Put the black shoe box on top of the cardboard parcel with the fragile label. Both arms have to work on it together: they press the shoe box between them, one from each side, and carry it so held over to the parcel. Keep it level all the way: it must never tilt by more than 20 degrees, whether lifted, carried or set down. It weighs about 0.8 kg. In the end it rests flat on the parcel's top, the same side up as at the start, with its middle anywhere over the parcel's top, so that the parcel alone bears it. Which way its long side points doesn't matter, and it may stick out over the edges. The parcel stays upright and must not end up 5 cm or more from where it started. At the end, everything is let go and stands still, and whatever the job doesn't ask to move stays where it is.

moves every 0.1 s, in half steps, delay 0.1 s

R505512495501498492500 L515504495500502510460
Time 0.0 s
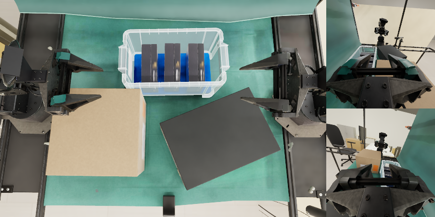C578 R545614288400500501501480598061 L460616293600504501501501400061

R511522490499496484500 L529508491497504521460
R515532483500492476500 L548510482497506531460
R520534474499490472500 L559508476496508537473
R522530472499488470500 L564510469495508541487
R524522472499488470500 L565508467495506541500
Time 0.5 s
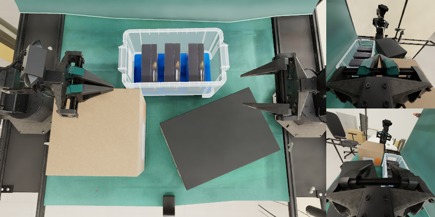C578 R548622286401517497494480598061 L469620290597525497497499400000

R526516473499490470500 L565508463497504541500
R530516475501490467500 L563508461499504541500
R534512474501488467500 L560510460503504540500
R536514474501488467500 L560510456501502540500
R540514475500490465500 L557512450501500540500
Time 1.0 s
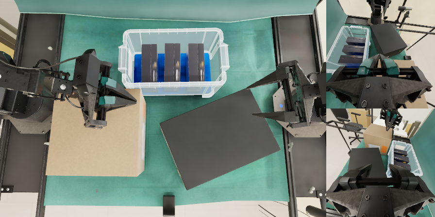C578 R555630281410543491482484597061 L483626282582557494496494400000

R544516474500488465500 L556512444502498538500
R548516474500488465500 L551514441502496538500
R551520477500490464500 L549520439504494538500
R555526477502488463500 L544524434504492538500
R555530479502488461500 L539528431506490537500
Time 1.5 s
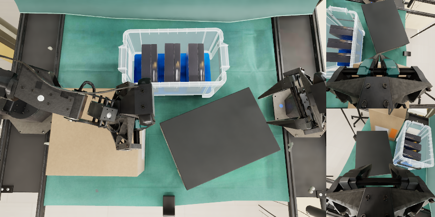C578 R567637276428568485471490595061 L495634270557582497502495400000

R556534481502490463500 L531532430506490536500
R558540480504490463500 L525536431506490534500
R550538482503490467500 L519528444505492528500
R540534487504492473500 L513520453503492520500
R521522494503498483500 L510498474501494508500
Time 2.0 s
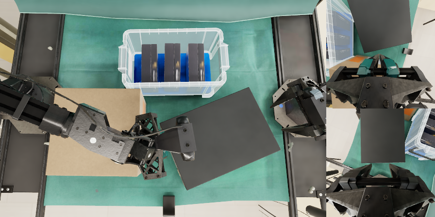C578 R579645273450585482462497593061 L501648257531595505510502401000

R512512496503498491500 L506484485
R504504497 L505474495497500494500
L505472495497500494500
L506472497497500494500
L506472497499500492500
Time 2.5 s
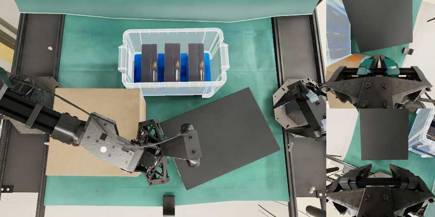C578 R580647272454587483462498592061 L501650254526596506512503401000

L504476499499500494500
L502478498
L502484498
L500490500
L500496498
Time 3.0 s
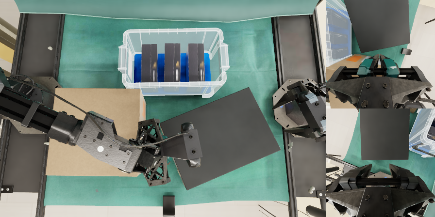C578 R581647272455587483461498592061 L502647254528596506512503401000

hold
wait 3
R499520496 L503520504
R498540490 L507538505500502498500
R496556488 L507564507
R495558493 L504578512
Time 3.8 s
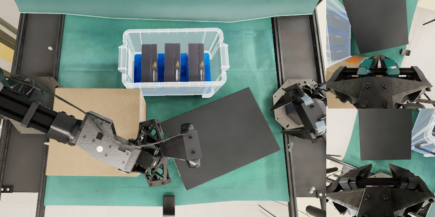C578 R581651272455588483462498593061 L503647254531595505511501401000

R496542499 L500568512
R494534499 L500560514
R494532499 L499560516
R494532501 L499558516
R494520501 L499548516
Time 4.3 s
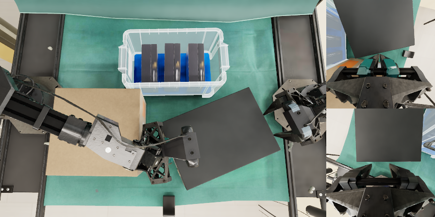C578 R580662270455588483461498592061 L504658253532595504510501401000

R494516501 L498542514
R492514501 L498542514
R492514501 L496540515
R490508500 L501536516502498502500
R488504498 L503532518504498497500
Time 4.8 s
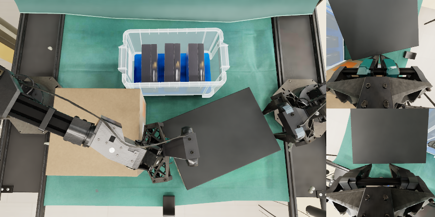C578 R579666270455588483461498592061 L504661253533594504510501401000

R488500498 L505526519504498497500
R485498496 L506524521506498497500
R500500500500500500500 L500500500500500500500
R500500500 L500500500500500500500
R504500501
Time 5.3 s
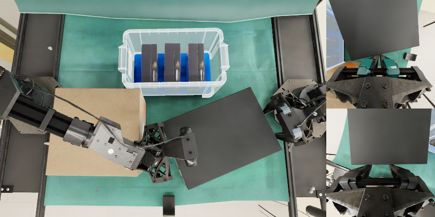C578 R579667270457589484462498592061 L505662253536593505511501401000

R507500503 L501504504
R504498501 L501504504
L501504504
hold
hold
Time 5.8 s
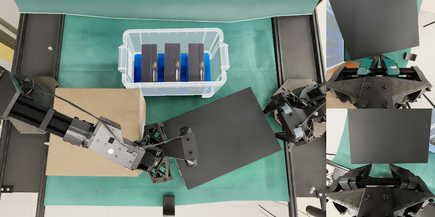C578 R580667271457589484462498592061 L505662253536593505511501401000

hold
hold
hold
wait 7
R496500499 L503502506501496496500
R491500497 L508504511505492491500
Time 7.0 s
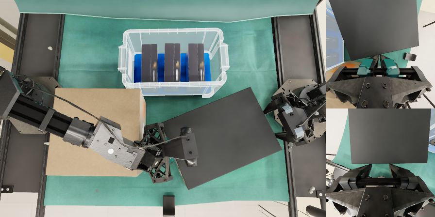C578 R580667270456588483462498592061 L505662253536593505511501401000

R489498498 L508506511505494493500
R489496498 L508506513505494493500
R488494498499500504500 L510506513505492491500
R485490496 L509508515505492491500
R483490495 L510508514505496491500
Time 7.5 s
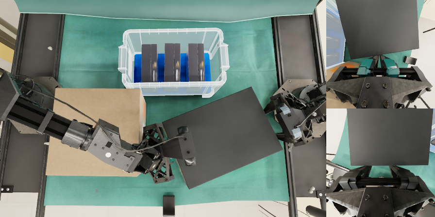C578 R580667270457589484462499592061 L506662254541591509516502401000

R483490497 L509508515503496495500
R485490496 L507506515
R483488495497498507500 L507506515
R485488496499498506500 L507506515
R485488496499500506500 L507506515
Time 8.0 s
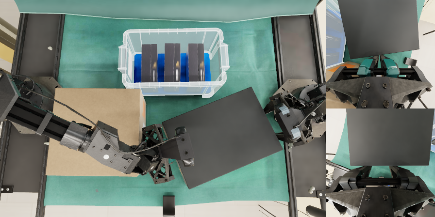C578 R580668270458589483462499592061 L507662254544589510518502402000

R485488496499498506500 L507506515
R485488496499498506500 L507506515
R485488496499498506500 L507506515
R485488496499498506500 L507506515
R485488496499498506500 L507506515
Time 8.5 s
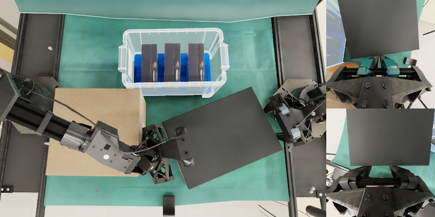C578 R580668270458589483462499592061 L507662254544589510518502402000

R485488496499498506500 L507506515
R485488496499500506500 L507506515
R485488496499500506500 L507506515
R485488496498500511500 L514498524503496495500
R483488497496500515500 L524490533503494493500
R479478495497500517500 L531482540503494491500
R472468492495500517500 L536472545504494489500
R472456492497500517500 L536458545502494488500
R472444492495498517500 L535444543502494488500
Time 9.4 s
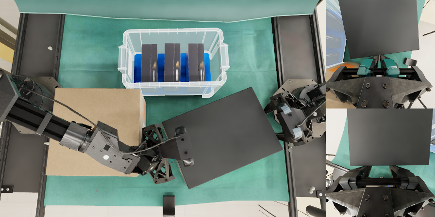C578 R580668270456588483462499592061 L507662254544589511518503402000

R472424492495498517500 L535424541502494488500
R470408491494498515500 L532408537502494488500
R470392491497498517500 L532392535502494486500
R470382491495496519500 L532380535502494486500
R472372490496496523500 L532370535501494484500
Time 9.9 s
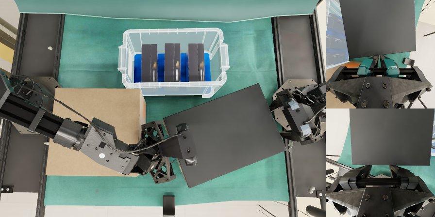C578 R580658271456588484464499593061 L507653256544589513519504402000

R472368490494496525500 L532366537501494482500
R472366492492496528500 L533366541503494481500
R472366492492496528500 L531364543503494479500
R472366492492498528500 L530366548503494479500
R472368492493500530500 L529366550504494477500
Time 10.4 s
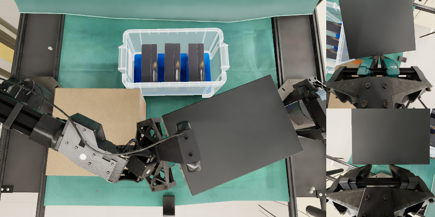C578 R579638270451585481463499593061 L507633254546588512518504402000

R468370493494500527500 L525368553505492479500
R464368494494502527500 L519370554505494479500
R453376496494504523500 L505376558505494479500
R442382493495504521500 L495386558503494481500
R424402494499504518500 L479402558503494483500
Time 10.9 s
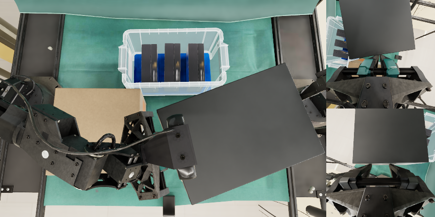C578 R576617269443579479464499593061 L503613254550586511515503401000

R412416496499506516500 L467420556504494485500
R429440498498504514500 L484446553504492487500
R422452497498504514500 L476468553506494489500
R410456495498504514500 L466484550507494491500
R422458495498504514500 L477486546509494490500
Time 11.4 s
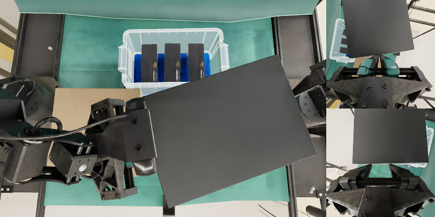C578 R565608269442579481468499595061 L491601256554584507512501401000

R418462495499504516500 L473490543509494490500
R408462495497504517500 L462496543507494493500
R418464495497502517500 L474496539507494493500
R416462498497502519500 L470494539507494493500
R406460497499504518500 L461498537509496492500
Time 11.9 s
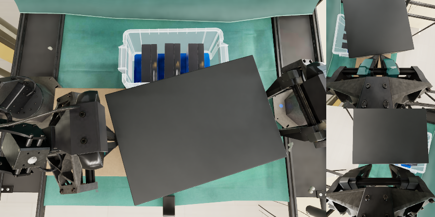C578 R552608268442580483471499596061 L478600258555584505509501400000

R418458495499502518500 L473498535509494492500
R416458496499502518500 L471498533507494493500
R408456497497502519500 L461500533507494495500
R419454499497502521500 L473502531509494494500
R417454500497502521500 L470500527509494494500
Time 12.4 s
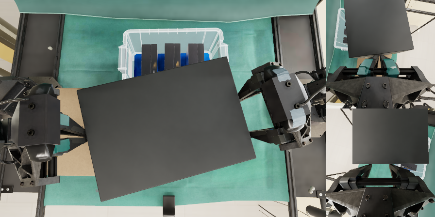C578 R537609268442580485474499597061 L463599260555583503506500400000

R409450499497502521500 L462502527509494494500
R421450499497500521500 L474502525509494494500
R417448500500500522500 L471502523509494492500
R409448501500500522500 L461502521509494492500
R421448501500500522500 L473500519511492492500
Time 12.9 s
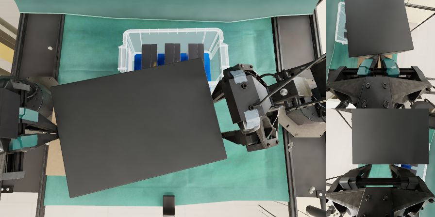C578 R524610267443581487476499597061 L450599261555583502504499400000

R417448502498498523500 L471502519511492492500
R409450503498498523500 L461506519509492492500
R423448503498498523500 L474504516509492492500
R423456501498498523500 L476514514511492492500
R417466502498498523500 L470526513511490492500
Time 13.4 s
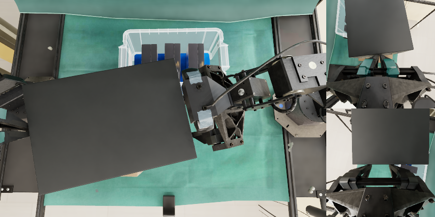C578 R511612268443581487477499597061 L437600262555584501504499400000

R425482500500498524500 L475540510511492492500
R441488502498498525500 L493550509511494490500
R460472501498498525500 L511534508511492490500
R472478501500498522500 L520530509510492488500
R474488500499498520500 L524530508510492488500
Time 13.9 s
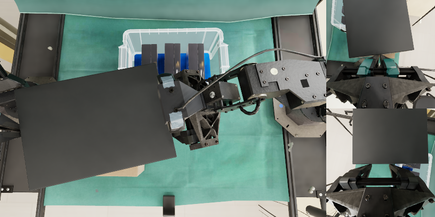C578 R502618268441580487477499597061 L428610263553585501504499400000

R476492500499498518500 L526526508510492488500
R477494498500498514500 L525522506510494488500
R479496497500498512500 L525518504510494488500
R481504495500498510500 L527516504511494490500
R483508495499498508500 L527518504511492490500
